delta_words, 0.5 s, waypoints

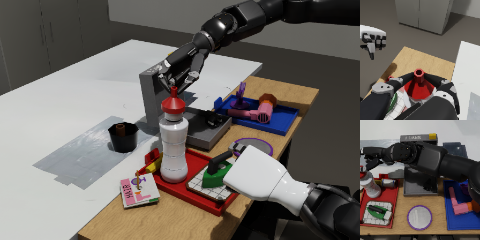R -13 345 763, -11 51 -85, -99 -3 11, 12, tips 20 75 203, 16 110 201, 3 68 134, -20 76 137, -43 84 138. L 134 440 651, -11 34 93, -83 -56 10, 58, tips 4 76 186, 9 154 181, 20 97 133, 42 104 129, 65 111 125. Camera 578, 0 48 88, 100 -1 0

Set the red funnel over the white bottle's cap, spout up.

R right 1 down 4 away 7 tipaway 0 close 10t500500500i500500500m500500500 L right 0 open 4t500500500i500500500l500500500
